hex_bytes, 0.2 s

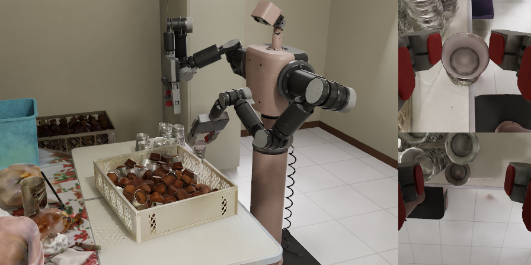R -134 669 2178, 2 100 0, -35 1 94, 106. L 1 785 2029, -24 69 68, 95 1 32, 55. Camera 886, 0 34 94, 100 0 0

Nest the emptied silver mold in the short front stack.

8008008008008008000007EE8098088008008007C8
